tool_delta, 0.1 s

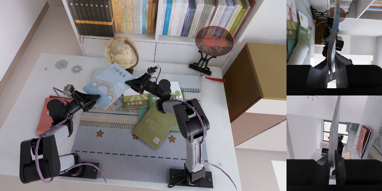R -62 745 507, -89 -15 44, -10 99 13, 7. L -206 749 423, 72 -1 70, -4 -100 4, 11. Camera 966, 2 87 50, 100 -2 0

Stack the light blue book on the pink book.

R500500500500500500493 L505506505498503501499
